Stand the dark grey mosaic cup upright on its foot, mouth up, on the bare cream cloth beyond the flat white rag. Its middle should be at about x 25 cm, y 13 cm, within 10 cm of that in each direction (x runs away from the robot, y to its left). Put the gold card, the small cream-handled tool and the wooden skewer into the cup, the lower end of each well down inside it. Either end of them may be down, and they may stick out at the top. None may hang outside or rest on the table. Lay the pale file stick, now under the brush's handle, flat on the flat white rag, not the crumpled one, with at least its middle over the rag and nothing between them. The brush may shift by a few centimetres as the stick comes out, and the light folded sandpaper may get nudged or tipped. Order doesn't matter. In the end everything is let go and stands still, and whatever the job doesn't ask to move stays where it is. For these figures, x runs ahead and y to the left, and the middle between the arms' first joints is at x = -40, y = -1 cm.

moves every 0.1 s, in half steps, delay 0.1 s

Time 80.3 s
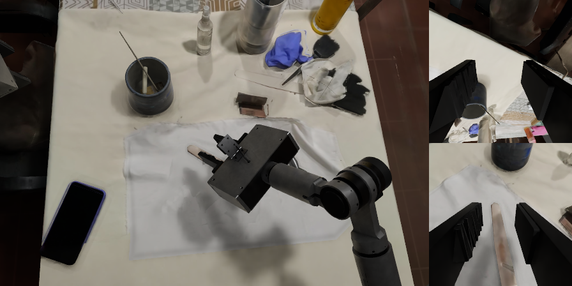C573 R507673296450574544565499576037e581652211 L422645324501597524453479586050e408618254

hold
hold
hold
hold
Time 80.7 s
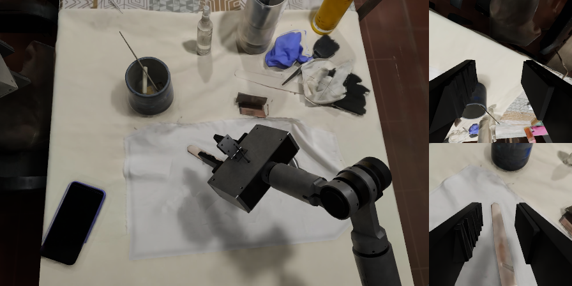C573 R507673296450574544565500576037e581652211 L422645324501597524453479586050e408618254

done
